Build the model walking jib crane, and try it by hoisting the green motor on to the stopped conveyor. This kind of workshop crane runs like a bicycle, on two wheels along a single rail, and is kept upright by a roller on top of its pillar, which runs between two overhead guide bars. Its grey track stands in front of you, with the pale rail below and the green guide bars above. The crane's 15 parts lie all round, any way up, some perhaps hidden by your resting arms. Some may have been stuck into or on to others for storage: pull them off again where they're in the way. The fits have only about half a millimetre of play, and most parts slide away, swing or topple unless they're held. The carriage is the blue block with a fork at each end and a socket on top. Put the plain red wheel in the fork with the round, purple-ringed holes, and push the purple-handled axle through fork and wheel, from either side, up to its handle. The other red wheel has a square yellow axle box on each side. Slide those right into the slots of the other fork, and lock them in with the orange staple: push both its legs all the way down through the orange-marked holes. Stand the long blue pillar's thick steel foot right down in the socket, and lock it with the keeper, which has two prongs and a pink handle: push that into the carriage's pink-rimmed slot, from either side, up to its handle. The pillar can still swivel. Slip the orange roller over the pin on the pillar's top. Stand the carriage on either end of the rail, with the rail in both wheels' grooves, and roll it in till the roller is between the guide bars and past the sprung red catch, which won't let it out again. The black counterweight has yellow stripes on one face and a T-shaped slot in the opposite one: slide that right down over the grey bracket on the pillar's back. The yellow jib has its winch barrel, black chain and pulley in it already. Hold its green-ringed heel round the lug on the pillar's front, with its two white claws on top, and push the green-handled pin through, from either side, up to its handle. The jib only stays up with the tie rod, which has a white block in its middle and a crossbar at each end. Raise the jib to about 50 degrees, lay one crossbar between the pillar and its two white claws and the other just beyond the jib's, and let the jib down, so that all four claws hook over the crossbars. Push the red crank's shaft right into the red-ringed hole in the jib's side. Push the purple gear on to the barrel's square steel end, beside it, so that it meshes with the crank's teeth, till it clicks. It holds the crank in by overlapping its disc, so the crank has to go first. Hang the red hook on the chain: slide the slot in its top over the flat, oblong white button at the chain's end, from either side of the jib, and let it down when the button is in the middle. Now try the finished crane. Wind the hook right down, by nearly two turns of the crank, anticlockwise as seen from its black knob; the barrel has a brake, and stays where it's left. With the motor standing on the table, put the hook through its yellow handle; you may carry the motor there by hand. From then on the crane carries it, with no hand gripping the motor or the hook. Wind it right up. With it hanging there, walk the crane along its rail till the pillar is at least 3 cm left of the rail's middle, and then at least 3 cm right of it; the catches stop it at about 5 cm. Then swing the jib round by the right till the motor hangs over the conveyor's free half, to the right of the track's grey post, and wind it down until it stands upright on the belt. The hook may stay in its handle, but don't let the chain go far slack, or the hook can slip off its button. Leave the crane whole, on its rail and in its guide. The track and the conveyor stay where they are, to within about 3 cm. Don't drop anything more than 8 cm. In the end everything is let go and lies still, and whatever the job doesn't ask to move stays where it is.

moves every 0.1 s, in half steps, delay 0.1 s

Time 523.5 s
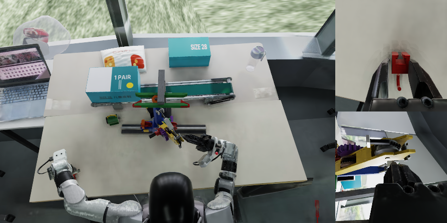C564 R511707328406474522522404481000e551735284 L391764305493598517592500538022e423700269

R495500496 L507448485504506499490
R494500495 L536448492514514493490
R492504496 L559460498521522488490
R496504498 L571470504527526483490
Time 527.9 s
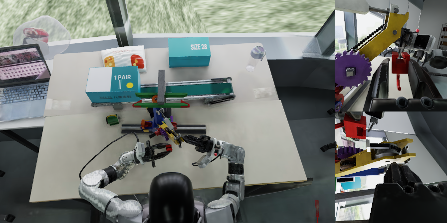C564 R510707327406474522521404480000e559733281 L500721319595477521520493402022e430712282

hold
hold
hold
hold
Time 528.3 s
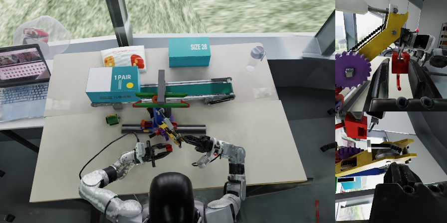C564 R510707327406474522522404480000e560733281 L500721319595477520519494402022e430712282

hold
hold
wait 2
L503498501
L508496502502502499490
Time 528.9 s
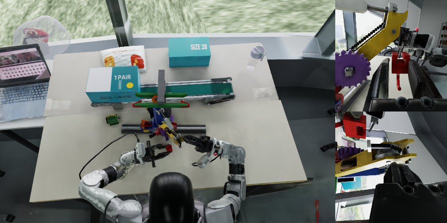C564 R510707327406474522522404480000e560733281 L500721319595478520519494402022e430712282

L513494501503502498490
L514496500
L514494503504502499490
L514492503
